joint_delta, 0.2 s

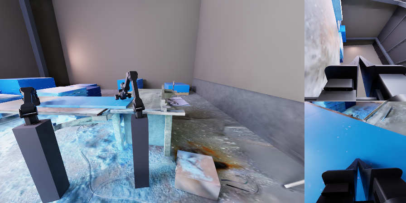R joints 23 111 61 7 0 -1, 456 -203 41, 68 30 -67, 40 -91 0, 0. L joints 36 154 101 66 -4 -89, 552 808 107, 75 62 21, -16 -14 98, 0. Camera -842 -387 378, 95 -14 -28, -15 -99 0

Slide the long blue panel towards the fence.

R498501496498500499500 L491498494501509495500
